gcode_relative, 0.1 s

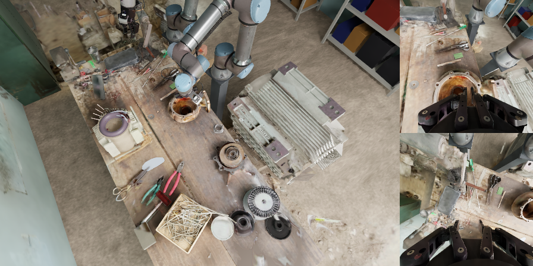R 426 -114 344, 25 0 -97, -18 98 -5, 54. L 380 335 171, -29 -29 -91, -90 40 16, 12. Camera 883 993 1314, -31 -33 -89, -74 67 1

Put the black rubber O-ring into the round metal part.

T1 G91 G1 X2.2 Y2.8 Z-4.1 A-0.1 B0.8 C0.4 S53.3
